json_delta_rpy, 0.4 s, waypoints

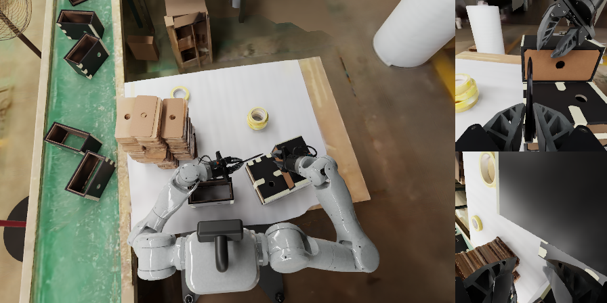R 359 -245 221, 44 49 -76, -70 -34 -63, 35. L 356 -98 199, 27 -90 -34, -96 -29 0, 8. Camera 46 -18 1278, 32 -2 -95, -5 -100 0

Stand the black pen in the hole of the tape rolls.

{"right": {"position": {"x": 6.0, "y": 44.1, "z": 19.7}, "rotation": {"roll": 5.4, "pitch": -0.6, "yaw": 5.5}}, "left": {"position": {"x": -0.1, "y": -0.2, "z": 0.1}, "grip": 0.00}}
